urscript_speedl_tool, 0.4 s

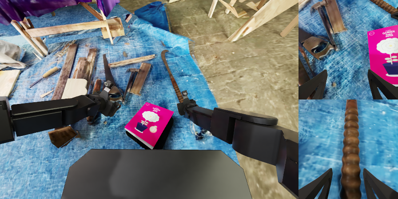R 211 740 394, -9 72 69, 96 -13 26, 53. L -172 560 304, 35 79 50, 82 0 -57, 69. Base. Camera 769, 0 87 50, 100 0 0

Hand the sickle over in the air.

speedl(in_tool([-0.008, 0.010, 0.013, -0.04, 0.01, 0.00]), a=5) # right
rq_move(238) # right
speedl(in_tool([0.000, 0.000, 0.000, 0.00, 0.00, 0.00]), a=5) # left
rq_move(76) # left
set_base([0.000, 0.000, 0.000])
